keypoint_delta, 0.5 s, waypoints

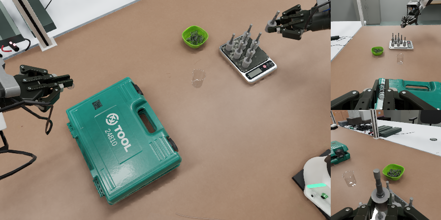R 370 633 622, -86 47 19, 22 1 98, 26. L -239 526 331, 72 45 53, 59 1 -81, 14. Camera 810, 1 90 43, 100 -1 0

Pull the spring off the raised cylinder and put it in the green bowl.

R522506487507499537497499486 L500500500492500512508500489
